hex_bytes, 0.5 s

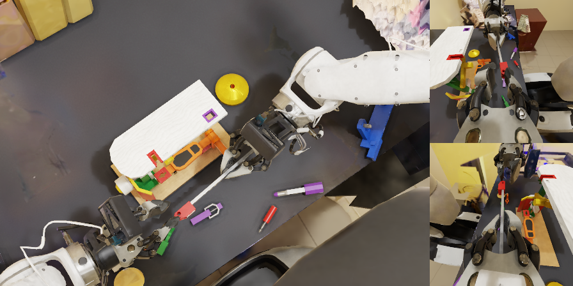R 20 836 172, -71 25 -66, -68 -1 73, 6. L -79 812 96, 81 26 53, 55 0 -83, 17. Camera 1001, 0 96 27, 100 0 0

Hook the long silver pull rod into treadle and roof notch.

8047FE8018067EB7EEFFF8047FF7FD800800800D70
